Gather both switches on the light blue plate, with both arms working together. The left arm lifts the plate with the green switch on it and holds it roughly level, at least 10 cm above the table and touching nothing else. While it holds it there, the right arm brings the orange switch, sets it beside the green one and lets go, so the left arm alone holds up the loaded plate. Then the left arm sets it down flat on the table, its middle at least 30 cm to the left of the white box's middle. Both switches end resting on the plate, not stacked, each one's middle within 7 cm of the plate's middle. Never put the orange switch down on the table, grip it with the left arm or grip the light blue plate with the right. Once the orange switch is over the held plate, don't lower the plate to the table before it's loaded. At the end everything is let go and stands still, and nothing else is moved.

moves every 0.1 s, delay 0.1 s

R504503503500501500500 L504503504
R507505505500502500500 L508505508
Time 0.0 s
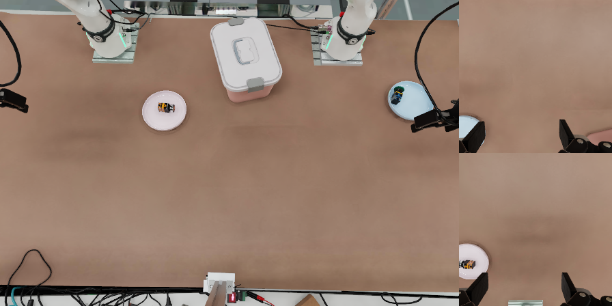C571 R361661336497599515400497502089e367594444 L630663323493599510400494496089e632595435

R518513512499506500500 L519513520500498500500
R528520519499510500500 L531519532499496500500
R542529530498517500500 L545526548498493501500
R551534539497522499500 L553530561497492501500
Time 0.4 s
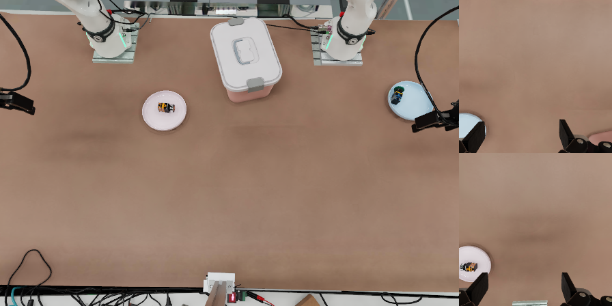C571 R364665337497599515400496508089e367594446 L635667326494599511400494493089e632595438

R555537546496527499500 L555533571496491502500
R555538550495530499500 L554535575495490503500
R552538550495532499500 L551537575494488503495
R550538549494534499500 L549538573494487503495
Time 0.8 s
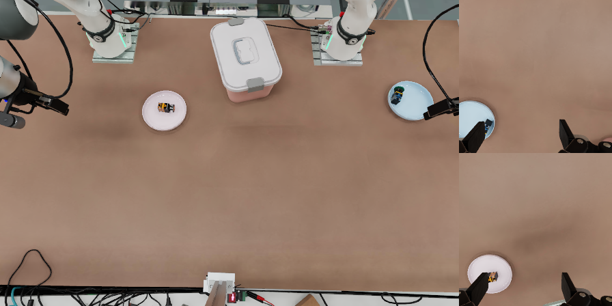C571 R380677346500599514406496533089e368592455 L653678342492599509402494482089e633591451

R548538547494535500494 L547540571494487503488
R547539546495536500494 L546540569494487503493
R546539544495536501490 L546541566493487502485
R544540542495536501500 L546541564493486502492
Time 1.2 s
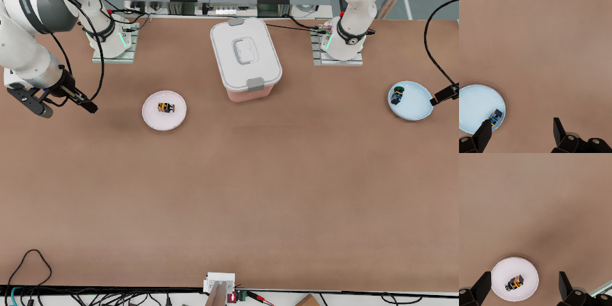C571 R394690357502600509423496564083e368590465 L670691362490599505406492468077e632589463

R543540541495536501492 L545542563493486502485
R543541540496536501495 L545543562493487501493
R542542540496535501492 L545544560494488501486
R541543539496535501495 L545545559494488500493
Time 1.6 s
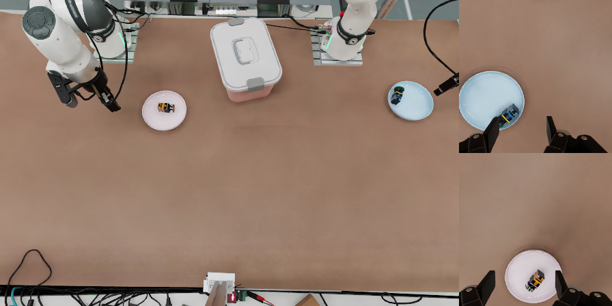C571 R408704367502600505451497587075e370590469 L686706380488599500412489454061e632589469

R541546538497533501492 L545546557495489500485
R541549538497532502495 L546549556495490500492
R541553535498529501492 L546554553496491500487
R542557533499526501500 L547558551497492500494
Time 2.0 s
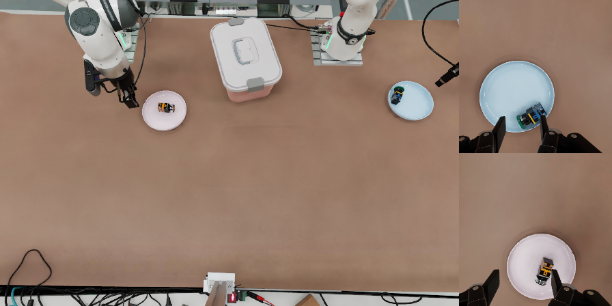C571 R421718378500600501482499598067e374590469 L700720398488599493419487443046e635590470

R537554528500517500500 L542556544499495500495
R532550523501510500500 L538552538
R522537514500505500500 L528540526
R515527508500503500500 L522528517
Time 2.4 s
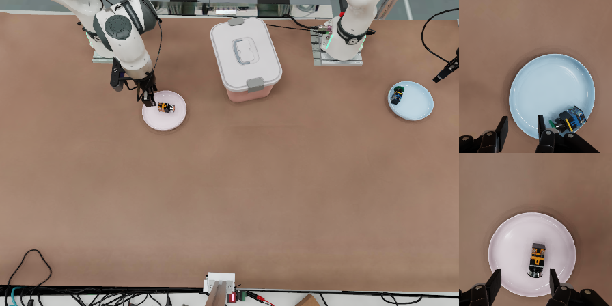C571 R432733387500600501498499600063e378591462 L712736412489599491423485438040e643591462

R508515504 L516514508
R504506502 L512505502
R503500500 L509499500
R502498499 L507497500
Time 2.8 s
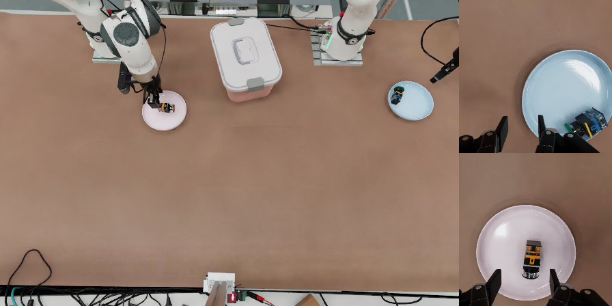C571 R434739388501600502500498600063e380592456 L715742415488599493423486438040e648592456

R502498499 L506497500
R502498499 L506498501
R502498500 L505498501
R502498500 L503499501
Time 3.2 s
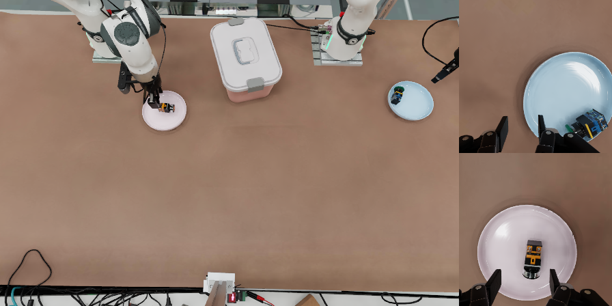C571 R434739388500600501500499600063e380592456 L716741415489599492422486439040e648592456

R501498500
hold
hold
hold
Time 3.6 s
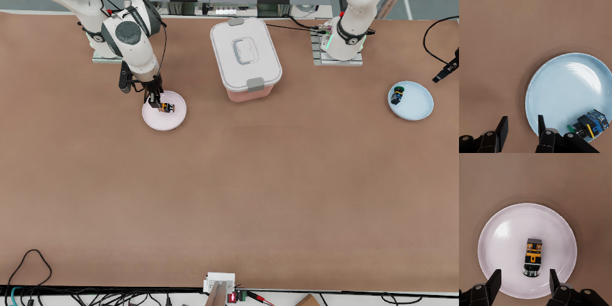C571 R435738388500600500501500600063e380592456 L717741415489599491422486439040e648592456

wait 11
R498500501
R498501501
R498506503500501501500 L499506499
R498512505 L499511498
R499527507500505500500 L498525497
R501541509501509499500 L498536496
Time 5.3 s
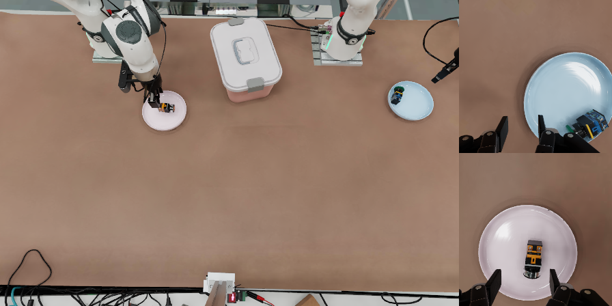C571 R434739388499600500502500600063e380592455 L716742415488599490422484439040e649593454

R504548507501508499500 L499540497
R505551506502506498500 L500540498
R506544502503504497500 L501533499
R507537501503502497500 L504525499
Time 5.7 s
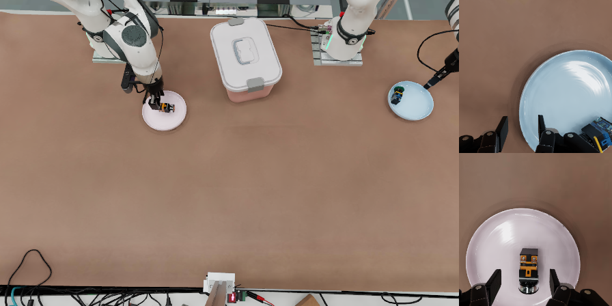C571 R433748390498600498508502600063e381594448 L714753413487599490423484439040e654596446

R507528500503501498500 L505517499
R508522498 L505511500
R509515498 L505505501
R509512498 L505502501
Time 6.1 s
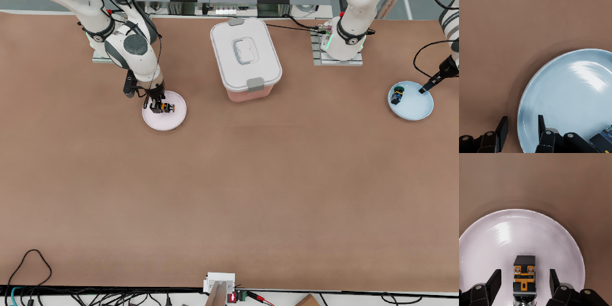C571 R432755391498600500509501600063e383597441 L713758413487599492422485439040e658599440

R508510498 L505500502
R507509498 L505499502
R507509498 L505499502
R507509498 L505499502
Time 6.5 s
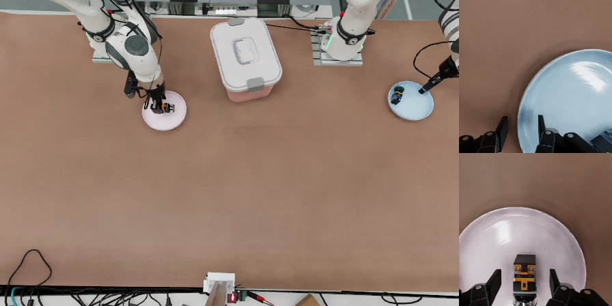C571 R433755391498600500509501600063e383597440 L714759413487599492422485439040e658599439

R506509499501501498460 L503499502499500499460
R505508499501501499460 L502500501499500499460
R502505500501500499460 L500500501500500499462
R501502500500500500460 L499500500500500500478
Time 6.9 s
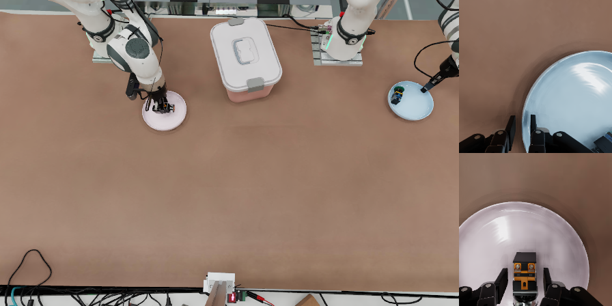C571 R434757391500600501510499600040e384599437 L715759413489599491422485439014e659599440

R500499500500500500468 L498500500500500500494
R499498501500500500471
R499498501500500500471
R499498501500500500471
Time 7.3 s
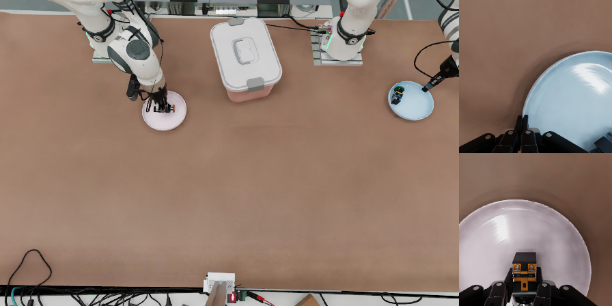C571 R435758390500600501510499599029e384599436 L715759413489599491422485439003e659599440

R499498501
R499498501
R499498501
R499498501
R499498501
R499498501
R499498501
R499498501
R499498501
R499498501
R499498501
R499498501
R498498500
R498499500
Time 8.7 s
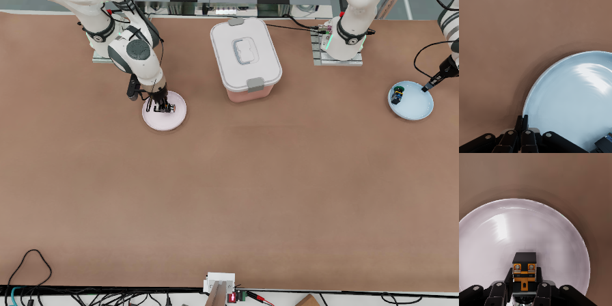C571 R435758391500600501510499599029e384599436 L715759413489599491422485439003e659599440

R497499500
R497499500
R498499500
hold
hold
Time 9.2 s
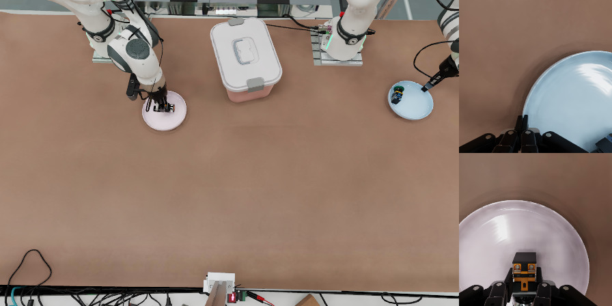C571 R435758391500600501510499600029e384599437 L715759413489599491422485439003e659599440

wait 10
L501494500
L501489500
L500474500
L498462500
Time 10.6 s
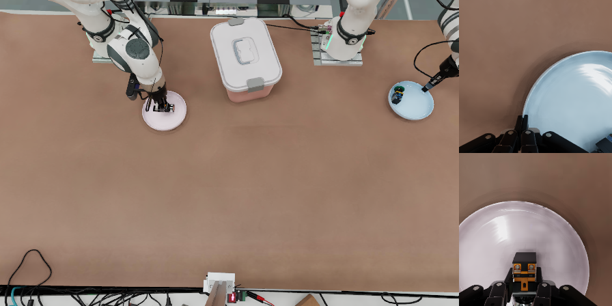C571 R434757391500600501510499600029e384599437 L715758412489599491422486439003e657598441

L491443497
L484428494
L472419485500501501497
L462417479499503501497
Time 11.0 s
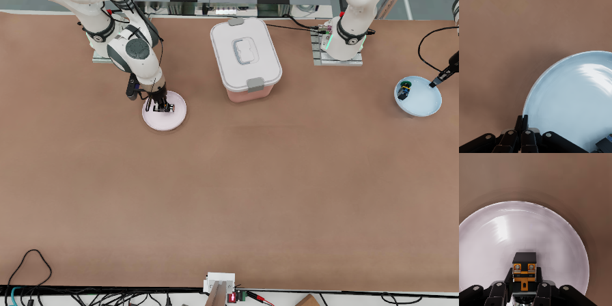C571 R434757391500600501510499600029e384599437 L714744410489599492421486440003e649593452

L451424472499504500497
L444434467500505499497
R500497499 L438447464502506498497
R500494499 L436458463503507498497
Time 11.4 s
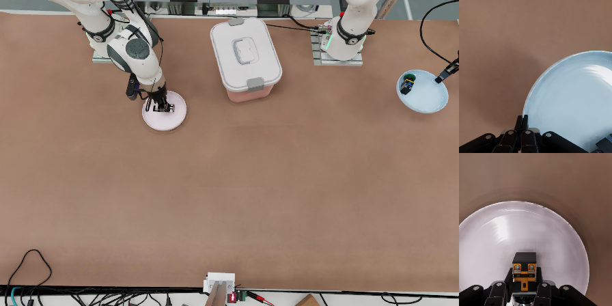C571 R434757391500600501510499599029e384599437 L699722399486598489418483446003e635590471

R500485499 L434468463504508497497
R500477498 L434474462504508497497
R500463497 L433480462503508498497
R500453497498498501490 L431483461502508498497
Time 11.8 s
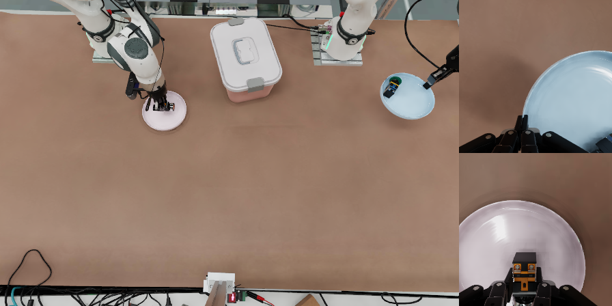C571 R435755391500600502510498599029e383597441 L677712386487599492412485455003e627591480

R502442495497496501490 L428487460502508499497
R503435493497494501490 L426489460502508500497
R507432490497493501490 L424490459502508500497
R511432487498492500490 L425491458502508500497
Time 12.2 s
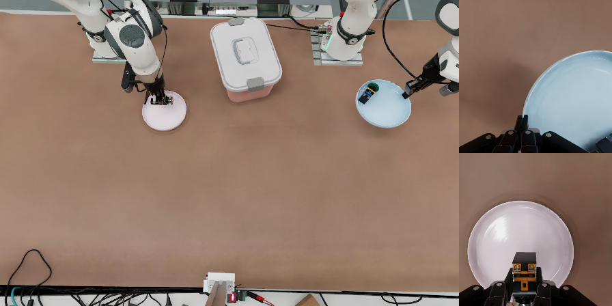C571 R436740390500600502506498600029e381593454 L653710375487599494407486465003e626591480

R517435484498491500490 L424494457502508500497
R522438482499491499490 L423497456502508500497
R528443478499490499490 L421501455503508500497
R532446474500490499490 L419503455503508500497
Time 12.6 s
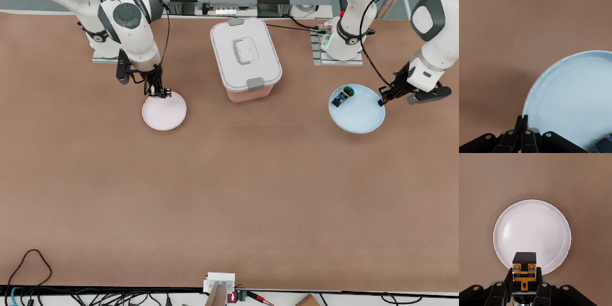C571 R439720386499600500497500600029e378591467 L629707366488599494404487477003e625590478

R537451469500490499490 L416504456503508500497
R539455465500490499490 L414504457503508501497
R543463460500489500490 L412504460503508501497
R545471456501489501490 L411504462503507501497
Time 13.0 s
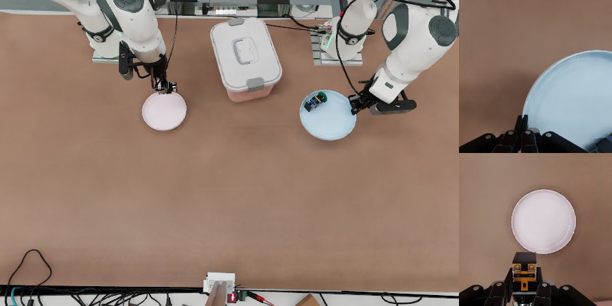C571 R449703380500600499487501599029e378591466 L604706358489599496401488488003e624590468

R549479451501490501490 L410505465503507501497
R551485448502490501490 L410505467502506500497
R553490445502491501490 L410506470502506500497
R554493444501492501490 L410506472502506499497
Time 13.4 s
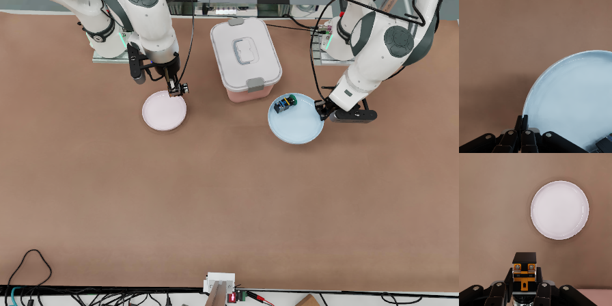C571 R461693370501600499476501597029e381593456 L576706353487599498401487497003e622590456

R555497442501494501490 L409506475502505499497
R555500442501496501490 L409507477502504499497
R552504444e539541436 L411507482
R549507446e542544442 L415508485503499499497
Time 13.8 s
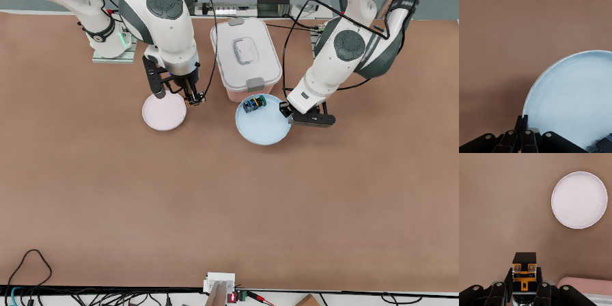C571 R476689358501600501468500595029e387599439 L549706351487599498401487505003e618593445

R541510451499502502490 L427508488503498499497
R535511457498502503490 L439507488503497498497
R525512465498503503490 L457507487502497498497
R517512470498504503490 L471506486502497498497
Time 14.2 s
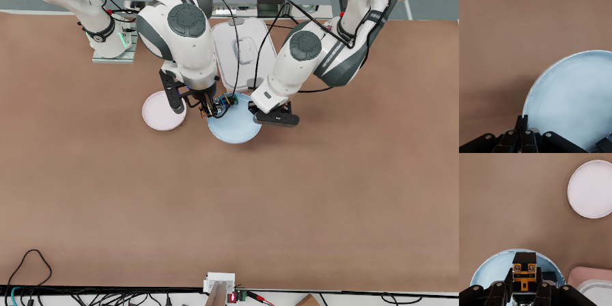C571 R487688349503600503466499594029e395607428 L527706352486599499401486506003e613597435

R509512476497504504490 L484506485502497498497
R504512480497504504490 L493506485501497498497
R501513483497504504490 L497506485501497498497
R500513484497504504490 L499506486501497498497
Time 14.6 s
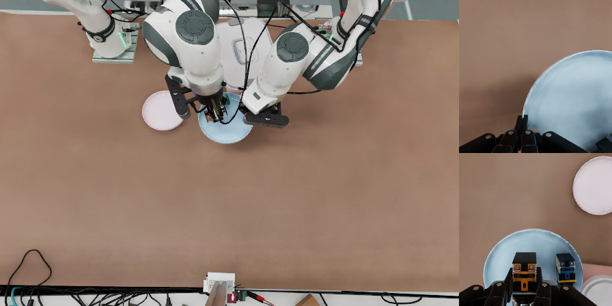C571 R491688346503600503466498594029e398611424 L522706352486599500401486506003e611599432

R499514485497504504490 L499506486501497498497
R500514485497504504490 L499506486501497498497
R501513488498503503490 L498505487
R502510491499502502490 L497504489
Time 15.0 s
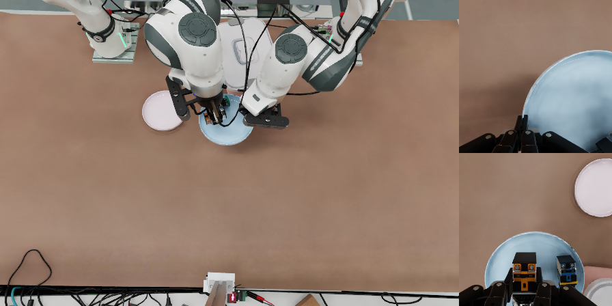C571 R490689344501600501468499595029e400612424 L522707350487599500401487505003e610600431

R501505495 L498502493
R500500498 L500500497
R499496500 L501498500
R498495501 L502497502
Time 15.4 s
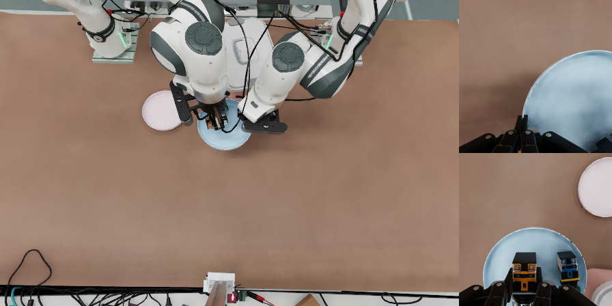C571 R491692342500600501469499595029e401615422 L521708348487599501401487503003e609602427

R498497502 L502497502
R498499503 L502498503
R498500503 L502498503
R498500503 L502498503
R498500503 L503498502
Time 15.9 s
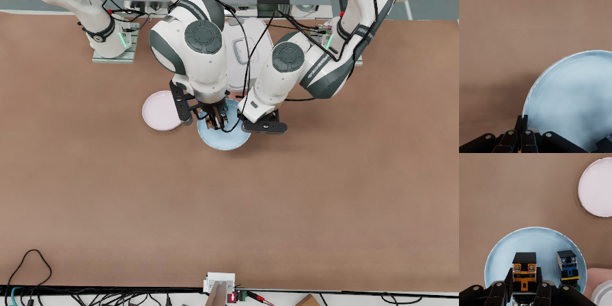C571 R491691342500600501469499595029e401615422 L521708348487599501401487503003e609602427

R498500502 L503498502
R498500502 L504498502
R498500502 L503499502
R498500502 L503500502
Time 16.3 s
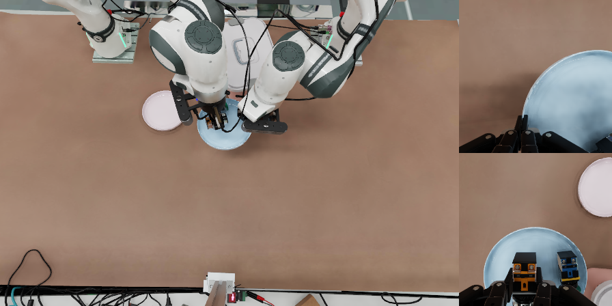C571 R491691342500600501469499595029e401615422 L521707348487599501401487503003e610602428

R498499502 L502501502
L501502502
hold
hold
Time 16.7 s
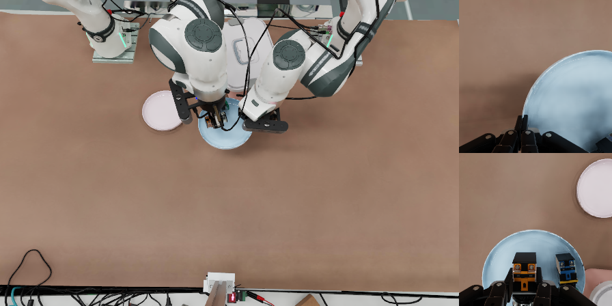C571 R491691343499600501469499595029e401614422 L522708348488599501401488503003e610601428

R500501498
R501501498
R501501498
R501501498
R501501499
R502501499
R502501499
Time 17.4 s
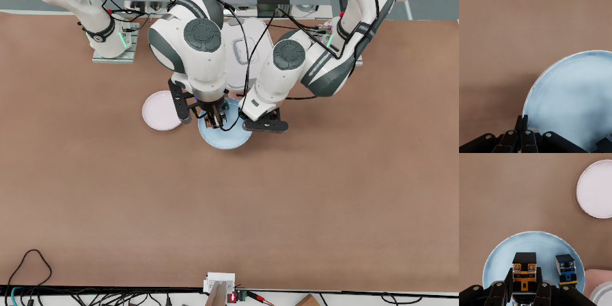C571 R490691342499600501469499595029e401614423 L522708348488599500401488503003e610601428

R502501500
hold
R501506500
R501511500
R501522500499500501490
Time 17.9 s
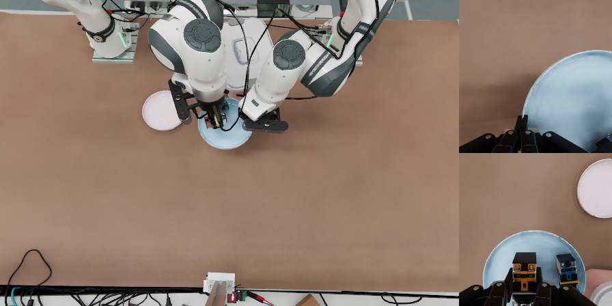C571 R490691342499600500469499595029e401614423 L522708348488599500401488503003e610601428

R500532500
R500534499
R499533497
R499526496
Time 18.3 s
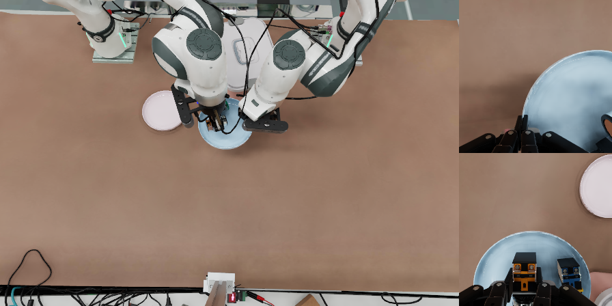C571 R491699343500600501468499595029e401614422 L522708348488599500401488503003e610601428

R499520496
R499514496
R500511496
R500507495
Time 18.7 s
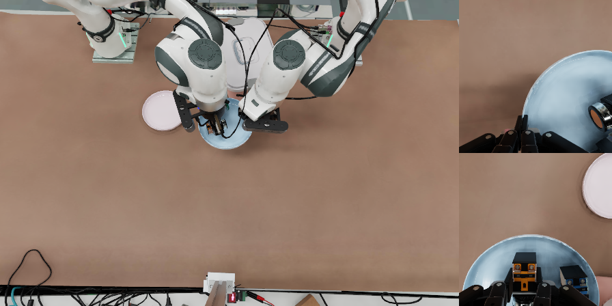C571 R491705343499600501468499595029e401615421 L522708348488599500401488503003e610601428

R500504495
R500503495
R500503495
R500503495
R500503495
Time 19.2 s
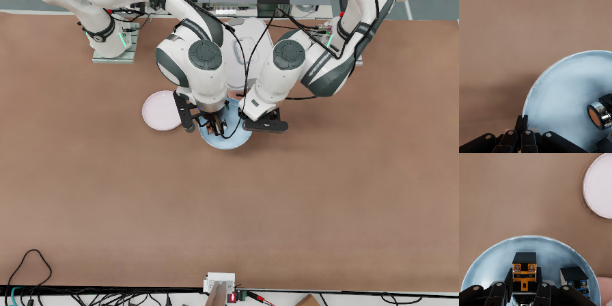C571 R490706343499600501468499595029e401615421 L522708348488599500401488503003e610601428

R501502496499501501514
R501501497500500501513
R502500498500500500513
R503498498500500500508
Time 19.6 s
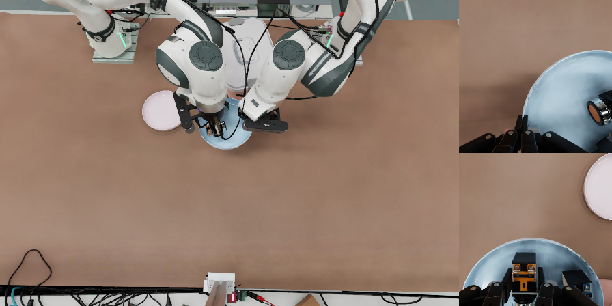C571 R490707343498600500469500595038e401615421 L522708348488599500401488503003e610601428

R502494499
R502490499
R501478501
R500467502
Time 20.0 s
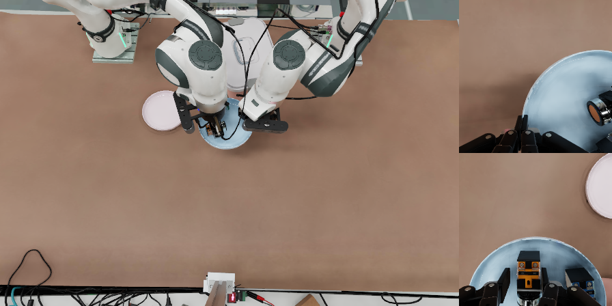C571 R491705342499600499469501595042e401615421 L522708348488599500401488503003e610601428

R500458504501500501514
R499453505501499501514
R499460507501499501520
R498469509502499501509
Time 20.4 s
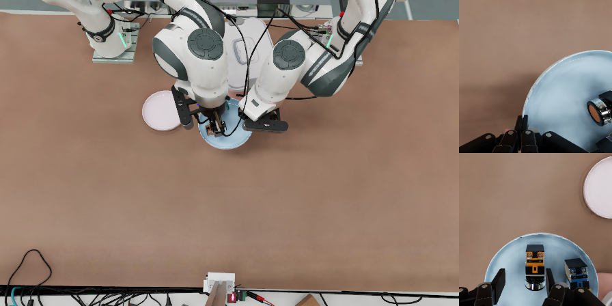C571 R491695340499600498470501595055e402615421 L522708348488599500401488503003e610601428

R498482509502499501506
R498490509
R498495509
R498497509
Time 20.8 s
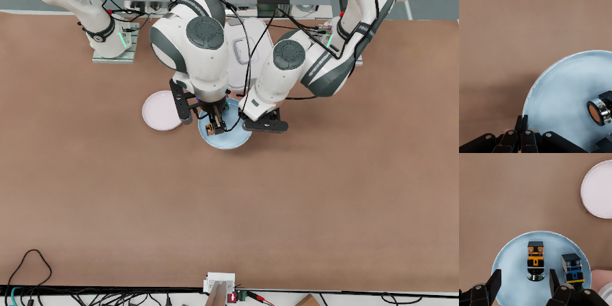C571 R491689340498600498470502595062e402615422 L522708348488599500401488503003e610601428

R498497509
R498497509
R499496508
R499496506
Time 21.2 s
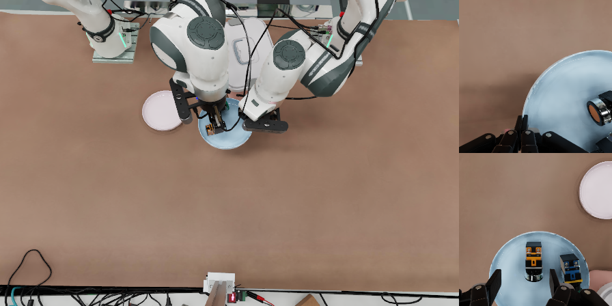C571 R491689341498600499470501595062e402615422 L522708348488599500401488503003e610601428

R500496505
R500498503
R500499502
hold
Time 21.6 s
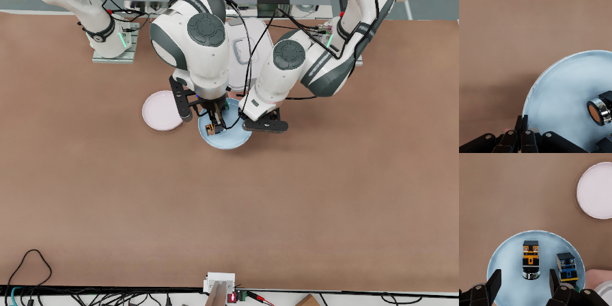C571 R491688342498600499470500595062e402614423 L522708348488599500401488503003e610601428

hold
hold
R499501500
R498501499
